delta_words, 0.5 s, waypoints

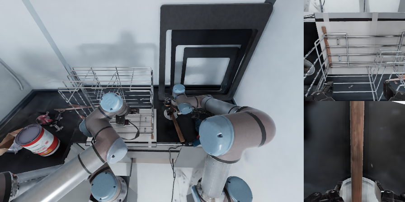R 165 885 591, 0 100 0, -98 0 -22, 59. L -160 643 456, 2 88 47, -100 0 3, 88. Camera 945, -2 76 65, 100 2 0

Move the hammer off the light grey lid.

R right 2 down 17 away 1 tipaway 0
